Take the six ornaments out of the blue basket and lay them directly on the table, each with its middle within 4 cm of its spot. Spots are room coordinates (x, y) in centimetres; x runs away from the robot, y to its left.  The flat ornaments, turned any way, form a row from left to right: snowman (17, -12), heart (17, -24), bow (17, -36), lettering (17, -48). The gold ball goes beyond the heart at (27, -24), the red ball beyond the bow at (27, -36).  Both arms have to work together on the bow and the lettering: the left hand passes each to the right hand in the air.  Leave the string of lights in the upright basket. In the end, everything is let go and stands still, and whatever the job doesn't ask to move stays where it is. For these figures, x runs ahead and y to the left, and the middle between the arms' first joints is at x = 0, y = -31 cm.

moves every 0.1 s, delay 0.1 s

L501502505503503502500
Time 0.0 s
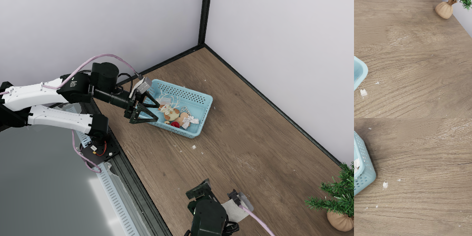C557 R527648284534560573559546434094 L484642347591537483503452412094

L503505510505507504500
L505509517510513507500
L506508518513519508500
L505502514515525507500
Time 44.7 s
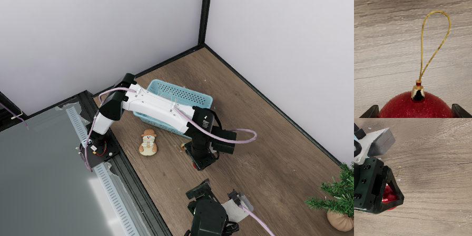C557 R527648284534560573559546434094 L520687318504599488549488414043

L514537503503506493500
L516531502503505492500
L515529503502504493500
L513527503502503495500
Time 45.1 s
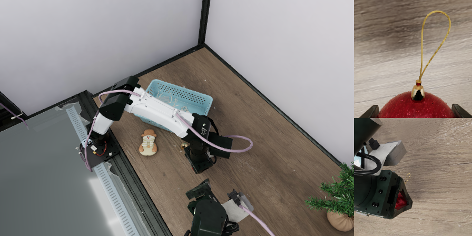C557 R527648284534560573559546434094 L520695319506599489545487412043

L511526504502502496500
L510524503502501496500
L509524504502501497500
L508523504503501497500
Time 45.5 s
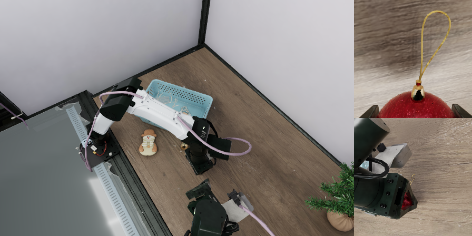C557 R527648284534560573559546434094 L521699318508599489544486411043

L508523504503501497500
L507521504503501498500
L507518504502501498500
L507515504502501498500
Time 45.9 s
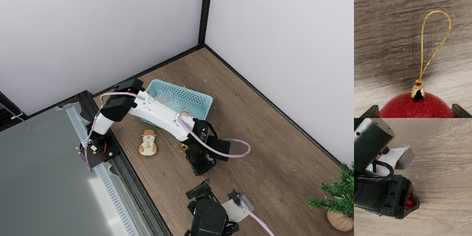C557 R527648284534560573559546434094 L521701319509599489543486411043

L506514504502501498500
L506513504502501498500
L506513504502501498500
L506513504502501498500
L506513504502501498500
L506513504502501498500
L505512503
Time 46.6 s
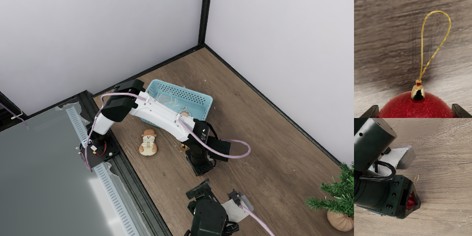C557 R527648284534560573559546434094 L522701319509599489543486411043

L503509503
L502504501
L502501501
hold
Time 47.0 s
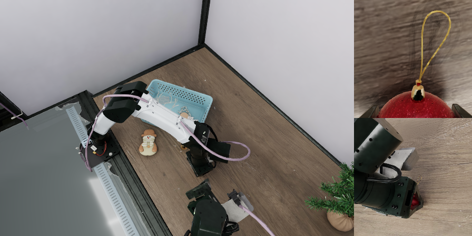C557 R527648284534560573559546434094 L523705319510599490542487410043

hold
hold
hold
L499500501501499500540
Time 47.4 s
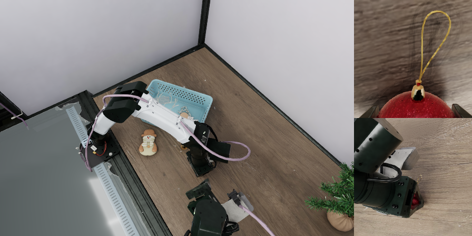C557 R527648284534560573559546434094 L523705319510599490542487410043

L500500501500499500540
L500499500500499500539
L500499500500499500513
L500499499500500500508
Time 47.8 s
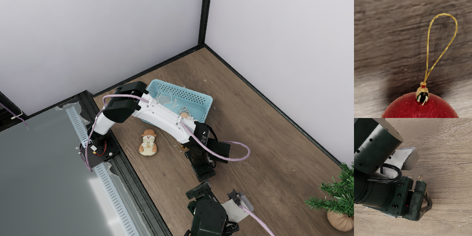C557 R527648284534560573559546434094 L523705319510599491541487410089

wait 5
L498487501
L497474502
L497454502501504499500
L500433501501508496500
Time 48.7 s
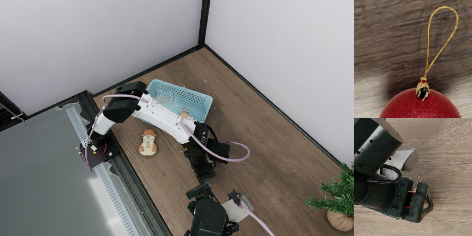C557 R527648284534560573559546434094 L522705319509599491541488410092

L502416503501515492500
L500428504501512492500
L496426508502516492500
L490443521503517493500
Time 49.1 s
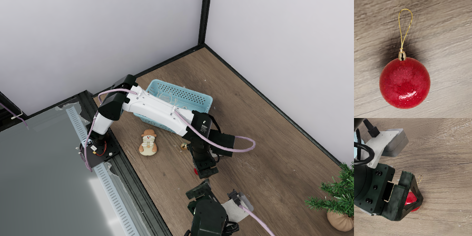C557 R527648284534560573559546434094 L524688319513599491530488406092

L488451533504520493500
L488459537503518493500
L486469542503517493500
L484481542503517494500
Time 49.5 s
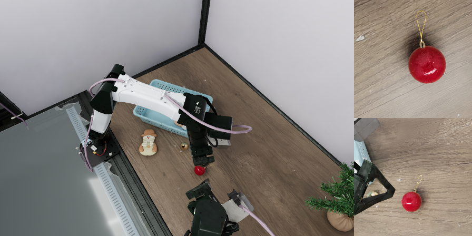C557 R527648284534560573559546434094 L522677327517598492514489402092

L483490544503518494500
L491489531501515493500
L495488530500515491500
L496488530499516490500
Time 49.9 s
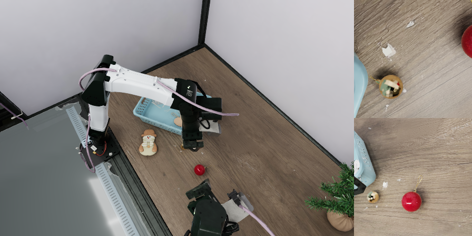C557 R527648284534560573559546434094 L516677341516598494501494400092

L493492536499517490500
L496489530499513491500
L497489529499514490500
L497490527499516490500
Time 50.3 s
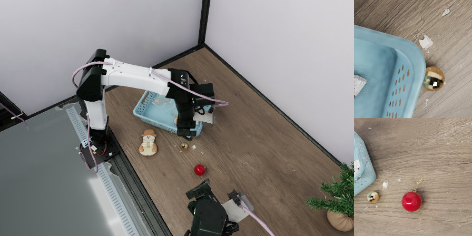C557 R527648284534560573559546434094 L513678353519598493490495401092

L493493534499517490500
L495491528499513491500
L497490526499513490500
L498490520499514490500
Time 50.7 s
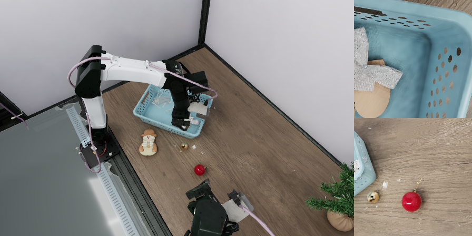C557 R527648284534560573559546434094 L510680364521597492479496402092

L497490520498514490500
L497490521499512491500
L499489517499510491500
L501488507498508492500
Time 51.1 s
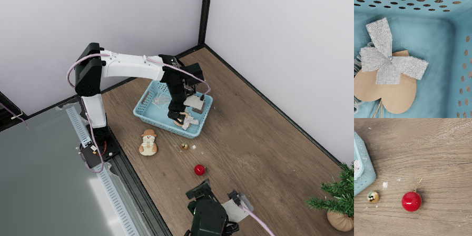C557 R527648284534560573559546434094 L508681371523597490469498405092

L501488504498507493500
L501488504498506493500
L501488505498505493500
L500489506498504494500
